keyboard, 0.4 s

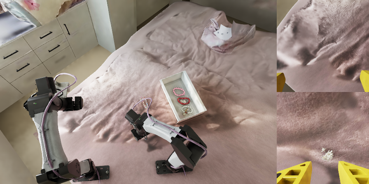R -4 934 299, -7 100 6, 84 2 54, 33. L -351 673 369, -5 88 48, 100 1 9, 94. Camera 979, -2 84 54, 100 2 0

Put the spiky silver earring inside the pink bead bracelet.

R> f12 k2 l2 x1
